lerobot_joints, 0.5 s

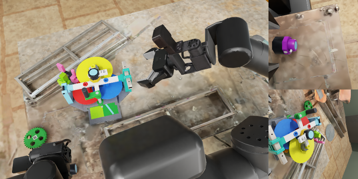R joints -55 -73 32 -136 -98 56 -2, 389 -115 327, 43 69 -58, 85 -53 0, 107. L joints 113 111 77 -158 161 -82 69, 231 233 73, 0 1 -100, 99 -16 0, 64. Camera 12 44 877, 48 -18 -86, -35 -94 0
{"right_j1.pos": -54.7, "right_j2.pos": -73.2, "right_j3.pos": 31.9, "right_j4.pos": -136.4, "right_j5.pos": -98.2, "right_j6.pos": 55.9, "right_j7.pos": -1.9, "right_grip.pos": 100, "left_j1.pos": 113.0, "left_j2.pos": 111.2, "left_j3.pos": 77.1, "left_j4.pos": -157.7, "left_j5.pos": 161.3, "left_j6.pos": -81.7, "left_j7.pos": 68.9, "left_grip.pos": 60}

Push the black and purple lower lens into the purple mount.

{"right_j1.pos": -54.7, "right_j2.pos": -73.2, "right_j3.pos": 31.9, "right_j4.pos": -136.4, "right_j5.pos": -98.2, "right_j6.pos": 55.9, "right_j7.pos": -1.9, "right_grip.pos": 100, "left_j1.pos": 114.7, "left_j2.pos": 111.0, "left_j3.pos": 78.0, "left_j4.pos": -157.5, "left_j5.pos": 160.1, "left_j6.pos": -81.5, "left_j7.pos": 69.8, "left_grip.pos": 59}
